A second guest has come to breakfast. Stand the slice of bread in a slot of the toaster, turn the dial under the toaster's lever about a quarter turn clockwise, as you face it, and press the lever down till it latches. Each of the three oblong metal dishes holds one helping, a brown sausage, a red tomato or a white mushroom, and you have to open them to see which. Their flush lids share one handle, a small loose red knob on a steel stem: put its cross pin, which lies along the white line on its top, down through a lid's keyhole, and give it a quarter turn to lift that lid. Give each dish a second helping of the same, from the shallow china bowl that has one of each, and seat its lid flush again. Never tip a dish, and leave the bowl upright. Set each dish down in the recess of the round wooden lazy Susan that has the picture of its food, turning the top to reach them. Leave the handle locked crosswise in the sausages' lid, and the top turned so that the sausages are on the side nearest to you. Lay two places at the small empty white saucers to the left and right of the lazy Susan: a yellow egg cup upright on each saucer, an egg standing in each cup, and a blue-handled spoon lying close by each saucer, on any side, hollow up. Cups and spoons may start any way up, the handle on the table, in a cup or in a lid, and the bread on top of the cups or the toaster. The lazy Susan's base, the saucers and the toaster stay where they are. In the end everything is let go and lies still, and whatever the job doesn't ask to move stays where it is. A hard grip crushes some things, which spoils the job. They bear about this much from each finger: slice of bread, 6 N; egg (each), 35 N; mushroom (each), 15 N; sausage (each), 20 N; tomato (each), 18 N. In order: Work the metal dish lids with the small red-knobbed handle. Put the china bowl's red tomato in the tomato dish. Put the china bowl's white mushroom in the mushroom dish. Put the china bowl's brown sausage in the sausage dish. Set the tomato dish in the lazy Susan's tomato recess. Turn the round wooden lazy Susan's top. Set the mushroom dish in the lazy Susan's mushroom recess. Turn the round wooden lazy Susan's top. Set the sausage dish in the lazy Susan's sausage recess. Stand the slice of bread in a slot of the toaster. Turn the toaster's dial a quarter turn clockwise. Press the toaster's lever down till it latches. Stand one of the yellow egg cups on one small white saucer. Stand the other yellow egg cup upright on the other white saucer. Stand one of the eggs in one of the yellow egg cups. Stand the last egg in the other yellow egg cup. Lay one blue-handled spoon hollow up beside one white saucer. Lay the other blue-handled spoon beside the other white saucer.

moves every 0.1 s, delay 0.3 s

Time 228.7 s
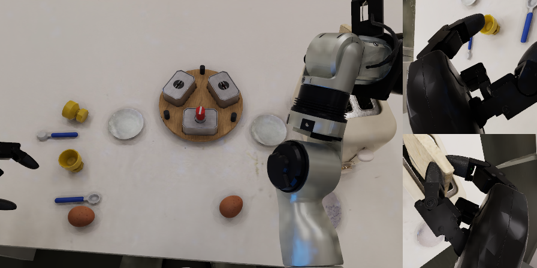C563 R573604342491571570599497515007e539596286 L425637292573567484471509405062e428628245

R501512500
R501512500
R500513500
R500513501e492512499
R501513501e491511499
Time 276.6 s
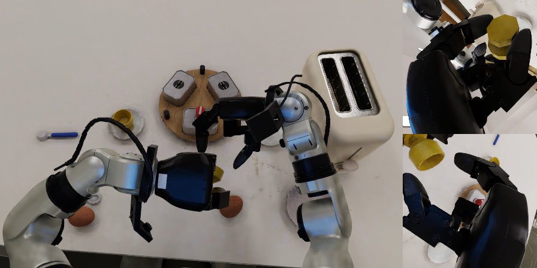C563 R513632306467563429409499541055e555626276 L506638292526591533409512540030e441625272

R495508492499499500505
R496507492500499500505
R497506494500499500505
R497506494500499500505
R497507494499500500505
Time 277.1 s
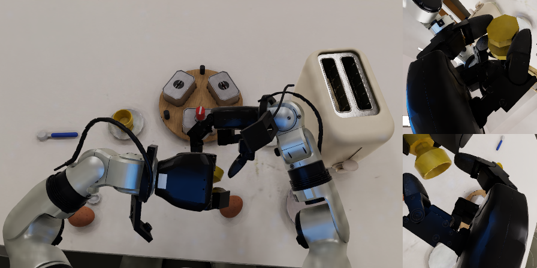C563 R511635302468561428408498539055e555629274 L506638292527591533409512540030e441625272

R497507494500500500505
R498505496500500499460
R499503498500500499460
R499502499499500499460
R499502499499500500460
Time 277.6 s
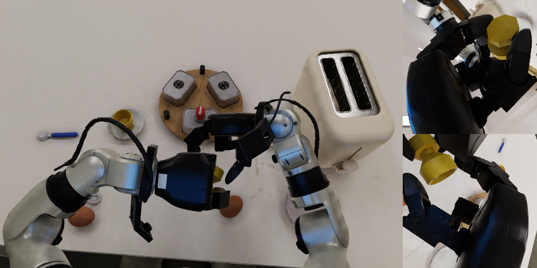C563 R509637300469562428407497538049e555631273 L506638292527591533409512540030e441625272

R500502499499500500460
R500502499499500500460
R499502499
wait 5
L501499501500500500532
L501499501500500500532
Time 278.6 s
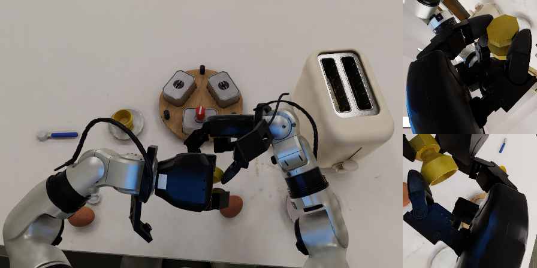C563 R509637300469561427407498538044e555631273 L506638292526591533409512540030e441625272

L500499501500500500524
L499502500500500501516
L499502500500500501511
L499502500500500501508
L499502500500500500507
L499501500500500500506
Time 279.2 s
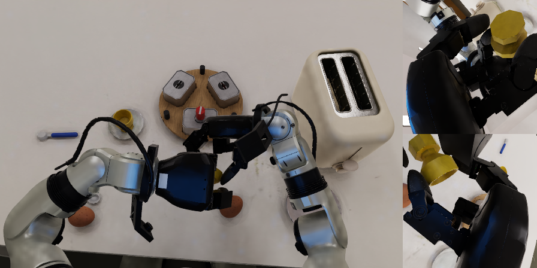C563 R509638299469561427407498538044e555631273 L507637292527590533409512540048e441625273

L499501501500500500505
L500499501500500500505
L497490497500500500505
L495481493500500500505
L493474490500500499505
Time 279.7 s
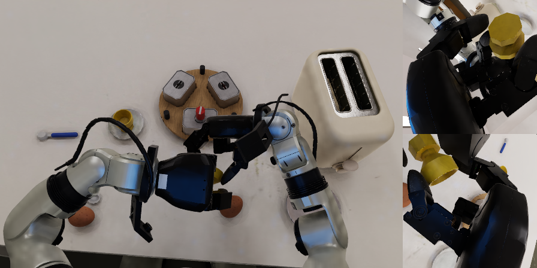C563 R509638299469561427407498538044e555631273 L506638292527591532409512540050e441625273

L494473489500500499505
L496482492500500499505
L499491495499501499505
L500497498499500500505
hold
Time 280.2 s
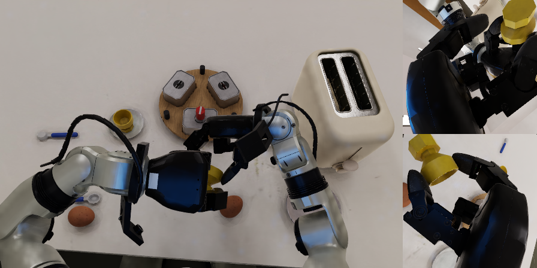C563 R509638300469561427407498538044e555631273 L504629289526590534409512540051e438620272

hold
hold
hold
R507503507507502496490 L489500499496494497505
R513506514514503493490 L479500498493488494505
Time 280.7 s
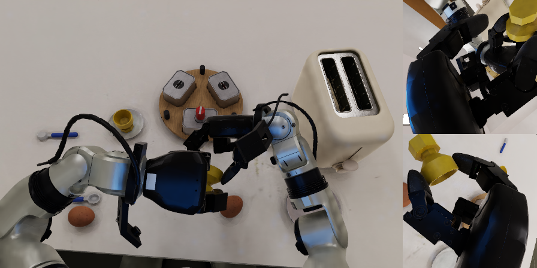C563 R509638300469561427407498538044e555631273 L504628289527591533409512540051e437620272

R516510519519504490490 L473499496490484491505
R516511520520503490490 L474496495491484490505
R517511521520503489490 L474495496491483490506
R517511521520503489490 L474494497492483490506
R517511520520504489490 L474494497492483490506
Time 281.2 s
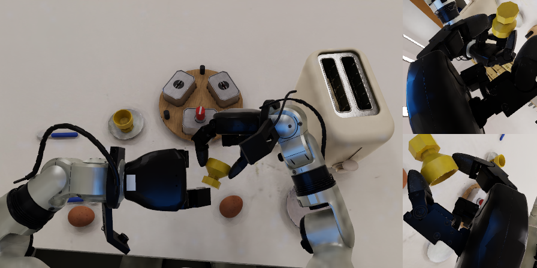C563 R514640305473576441409500541044e557629273 L495630288527593526405522521051e431620262

R517510520520504489490 L474494497492484490506
R517510520520503489490 L474494497492484490506
R517510520520503489490 L473494498492483491506
R517510521520503490490 L472496499492483491506
R518510521520504490490 L472497499492483491505
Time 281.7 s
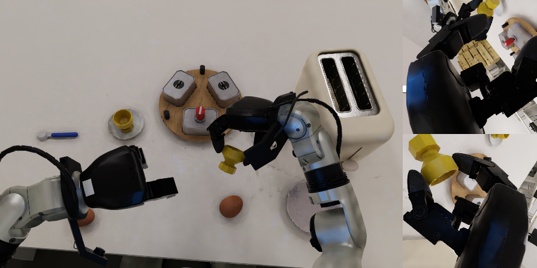C563 R522644313486593467411503546044e561627272 L483630286533593518407535490053e425618245

R518511520519504489490 L473501498492483491505
R519512520519504489490 L474506498491482492505
R518511520520503489490 L476511498491482492505
R518511520520503489490 L477516498490482492505
R518510520520503489490 L477519498489482492500
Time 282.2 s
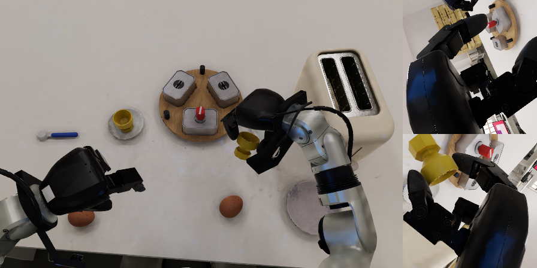C563 R530647322501600496414503551044e563626271 L471630285541590514419543460055e425619231

R518510520520504489490 L477520498489482492500
R519510520520504489490 L477521497489482492500
R519509521521504489490 L477522497488482492500
R519508521521504489490 L478522497488482492500e506499486
R519508521521504489490 L478522496488482492500
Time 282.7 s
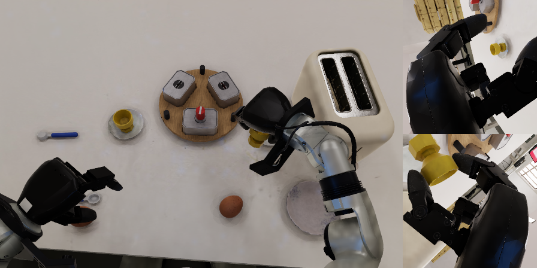C563 R538652330517596524417501555044e565627269 L461638285548587513439543433055e429623222

R514505514514503492490 L479522495488482491500
R509503507507502495490 L479522496489482491500
R504502502 L479522496488482491500
R503501501 L479523495488482491500
R503501500 L480522494488483491500
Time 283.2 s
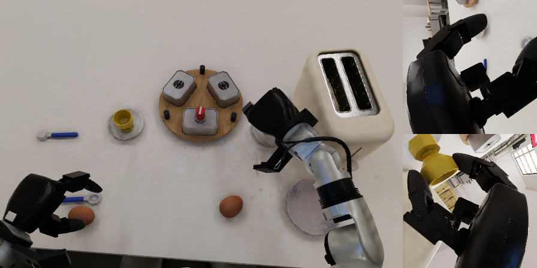C563 R543654337530585544419499558044e566629267 L453646284554583512462537415055e431624218

R502501500 L483519494490485492500
L486516495491488494500
L492511495494492496500
L493510495495494497500
L494510495495494497500
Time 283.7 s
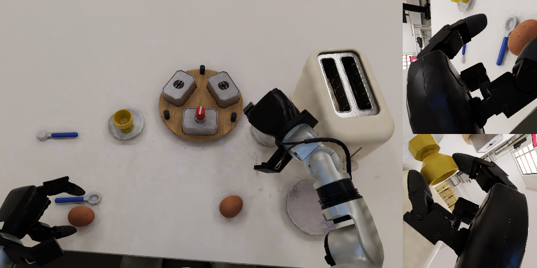C563 R544655337532584544419500559044e566629267 L444654284561578515490526404055e433625216

L493510495495494497500
L494509495495494497500
L494509496495494497500
L494509496495495497500
L495508495496496498500
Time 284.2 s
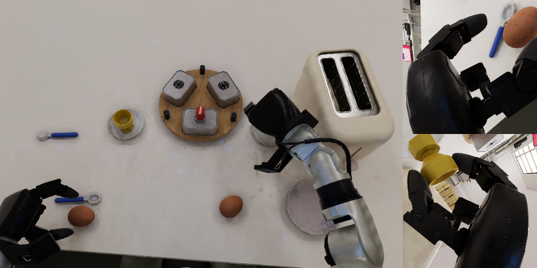C563 R544655337532584544419500559044e566629267 L441656284562577516499521402055e433626215

L498506495497498499500
L499504495
L500504495
L500503496
L501503496
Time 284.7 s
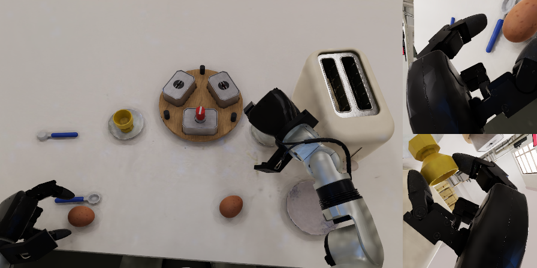C563 R544655337532584544419500559044e566629267 L439658284563575517505518402055e434626215

L501503496
L501502497
L501501498
hold
hold
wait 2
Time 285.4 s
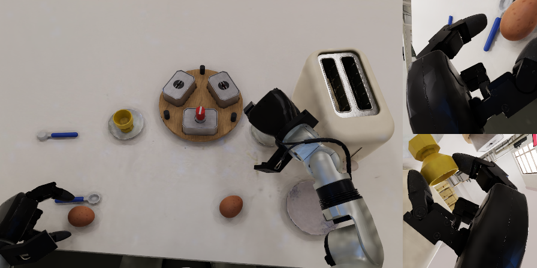C563 R544655337532584544419500559044e566629267 L439659283564576516505516401055e434626215

hold
R501505500
R501509499499500501490
R501511499
R502511499
R501511499
R501509500
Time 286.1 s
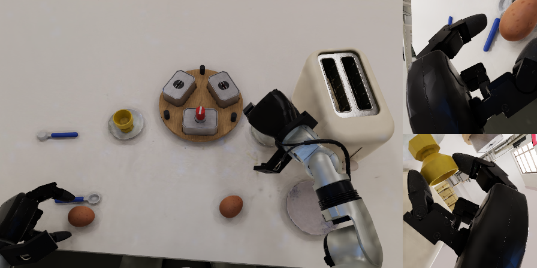C563 R544656337531584545419499559044e565629267 L439659283563576516505516401055e434626215

R501510500
R502510500
R501507500499500499519
R501505500499500499519
R501503500499500499515
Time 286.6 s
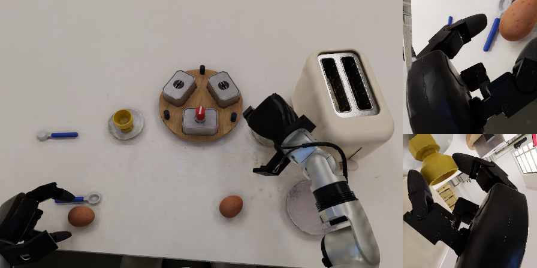C563 R544659337530584544419498559044e565630266 L439659283563576516505516401055e434626215

R501502500499500500510
R500502500499500500508
R500501500499500499507
R500500500499500500506
R500500500500500500506
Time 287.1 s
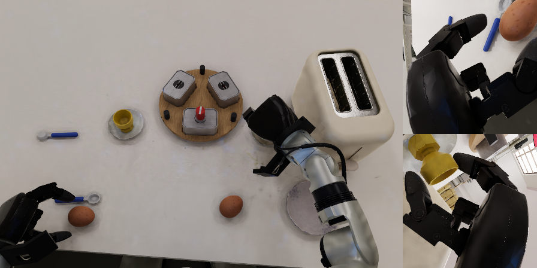C563 R545661337531585543419499559049e564631266 L439659283563576516505516401056e434626215

R500501499500500500506
R500500500500500500506
R500500500500500500506
R500500500500500500505
R500500500500500500505 L504506501500502500500
R500500500500500500505 L508512502500504500500
R500500500500500500505 L510515502500504500500
R500500500500500500505 L510516501499503500500
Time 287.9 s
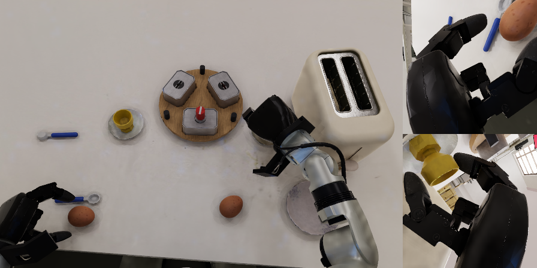C563 R544661337531585543419500559051e564631267 L439659283564576516505516401056e434626215

R500500500500500500505 L509514501
R500500500500500500505 L508512501
R500500500500500500505 L504508500500500500460
R500500500500500500505 L501504500500500500460
R500500500500500500505 L500502500500500500460
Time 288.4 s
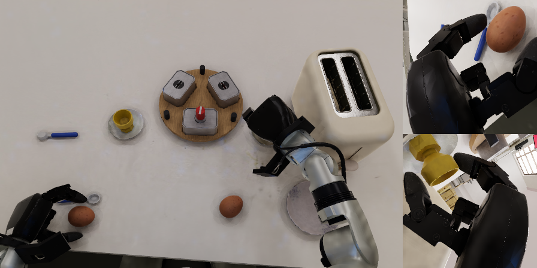C563 R544661337531585543419500559051e564631267 L444665284564576513501516401056e435629217

R500500500500500500505 L501501500500500500467
R500500500500500500505 L501501500500500500467
R500500500500500500505 L501501500500500500467
R500500500500500500505 L501499501
R500500500500500500505 L501497502
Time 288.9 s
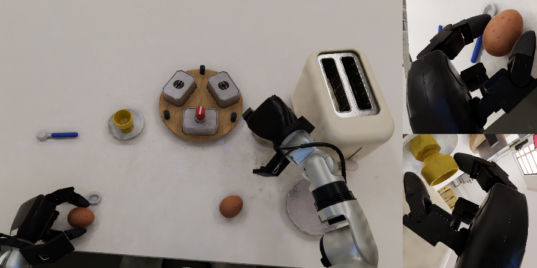C563 R544661337531585543419500559051e564631267 L444666284564576513501516401038e435630217

R500500500500500500505 L501492502
R500500500500500500505 L501487502
R500500500500500500505 L500477501
R500500500500500500505 L499470500
R500500500500500500505 L499477500
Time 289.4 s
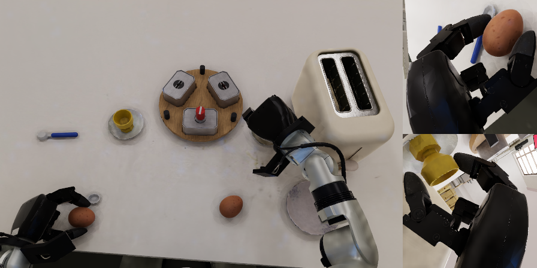C563 R544661337531585543419500559051e564631267 L445665283564576512501515401038e435629216

R500500500500500500505 L499487502
R500500500500500500505 L499494503
R500500500500500500505 L499496502
R500500500500500500505 L500496502
R500500500500500500505 L500496502
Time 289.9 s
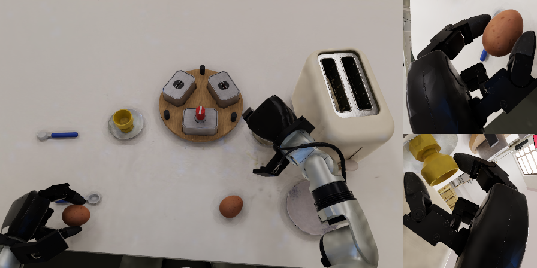C563 R544661337531585543419500559051e564631267 L444658283564576512501515401038e434626215

R500500500500500500505 L500497501
R500499500500500500505
R500500500500500500505
R500500500500500500505
R500500500500500500505
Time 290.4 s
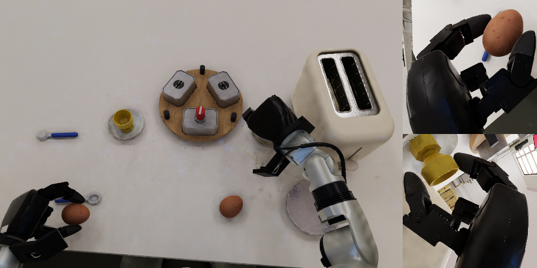C563 R544661337531585543419500559051e565630266 L444657284564576513501516401038e433626215

R498491497500500500505 L502498509501503507490
R495482494500500500505 L504495519503505515490
R491478489499500502505 L506495525505506521490
R490479485497501503505 L506497524505505521490
R489485480492502506506 L505497524505505522490
R488489477489503508506 L505496525505505522490
R488496475486504511506 L505496525506505522490
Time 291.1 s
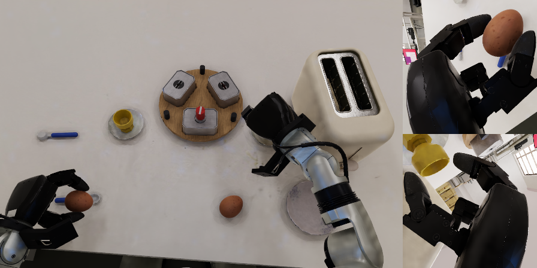C563 R542655334531586541419501559051e566630265 L446655291549586514490521403038e431626221

R488501473484504513506 L505496525506505522490
R488503472482505514506 L504496525505505522490
R487504472482505514506 L504496525505505523490
R487504472482505514506 L504497525505504523490
R488504472482505514506 L504498525505504523490
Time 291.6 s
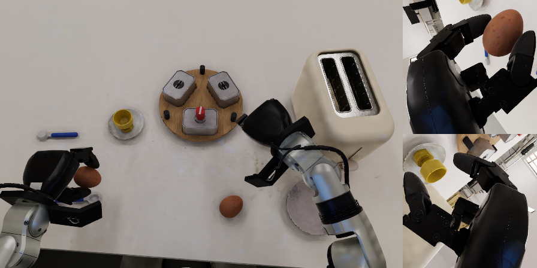C563 R538654324521595523423501563052e567632262 L449652302525595519476526406038e428626230

R488504472482505514507 L504499525506505523490
R487504472482505514506 L502500526505505523490
R487504472482504514506 L501502527505504523490
R487504472482504514506 L502502527506504523490
R488505472481505514506 L503503527506504523490
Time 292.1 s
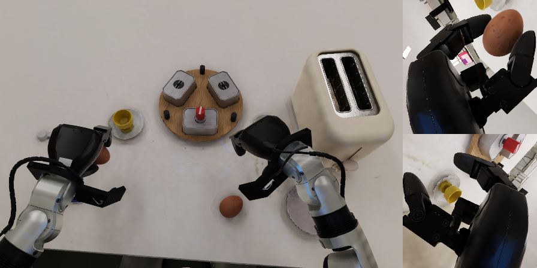C563 R532656312500600496427503569053e566636258 L453650313497596528459524412038e428627243

R488505472481505513506 L503501528506505523490
R488505472481505513506 L504500529506505523490
R487505472482504513506 L503500528506505523490
R491503480488503509506 L502500519505503516490
R495501490495501505506 L501499517505503515490
